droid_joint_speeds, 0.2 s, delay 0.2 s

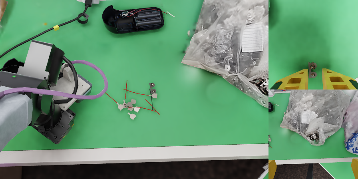R joints -13 78 98 -83 -6 -10, 277 -277 308, 46 -1 -89, -2 -100 -1, 93. L joints -14 89 45 -41 2 25, 244 162 19, 8 -6 -99, -63 -78 0, 14. Camera 18 1 856, 33 0 -94, -3 -100 -1

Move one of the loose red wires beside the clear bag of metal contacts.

[0.00, 0.00, 0.00, 0.00, 0.00, 0.00, 0.00, -0.73, 0.28, 0.68, -0.67, -0.16, -1.93, 0.87]
